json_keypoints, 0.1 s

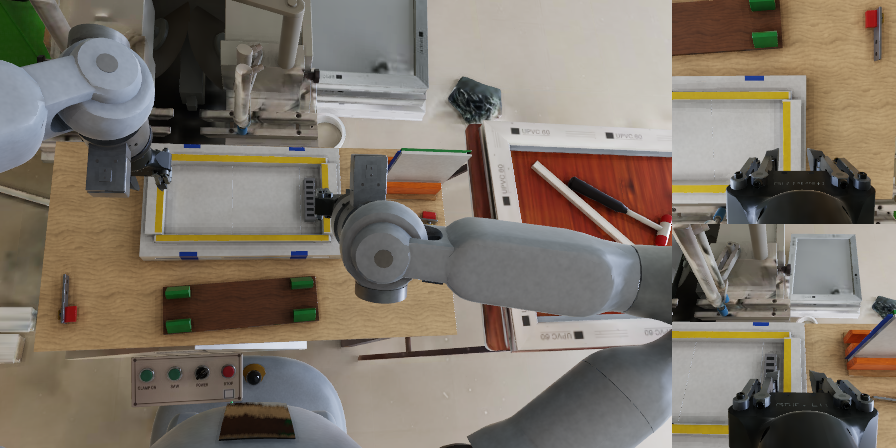R 418 -114 297, 51 3 -86, 4 -100 -1, 36. L 410 174 290, 0 0 -100, -4 100 0, 35. Camera 142 9 1068, 27 -15 -95, 0 -99 16
{"right": {"points": [356.7, -117.2, 400.7, 416.3, -85.9, 297.5, 418.8, -142.0, 297.2]}, "left": {"points": [410.6, 174.1, 410.5, 409.0, 201.6, 290.6, 411.2, 147.1, 290.4]}}

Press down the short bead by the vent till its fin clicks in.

{"right": {"points": [357.9, -118.0, 392.9, 418.0, -94.5, 289.6, 419.8, -135.2, 289.5]}, "left": {"points": [410.6, 174.1, 410.5, 408.9, 202.1, 290.6, 411.2, 146.6, 290.5]}}
